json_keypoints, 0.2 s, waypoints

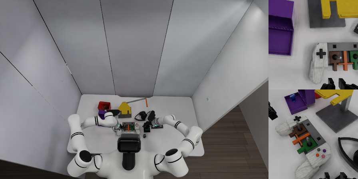R 367 -136 73, 19 49 -85, 86 -50 -10, 26. L 314 78 118, 12 -17 -98, -4 -99 16, 15. Camera -121 -16 1337, 57 -2 -82, -1 -100 1
{"right": {"points": [344.2, -194.9, 174.7, 346.6, -124.0, 75.1, 386.4, -147.1, 70.4]}, "left": {"points": [299.7, 98.2, 235.4, 313.3, 60.9, 120.8, 314.8, 95.5, 115.1]}}

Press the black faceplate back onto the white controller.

{"right": {"points": [329.0, -221.4, 171.9, 345.9, -160.7, 66.6, 380.5, -198.3, 62.9]}, "left": {"points": [308.5, 168.8, 249.5, 316.5, 114.3, 140.1, 317.2, 161.7, 127.6]}}
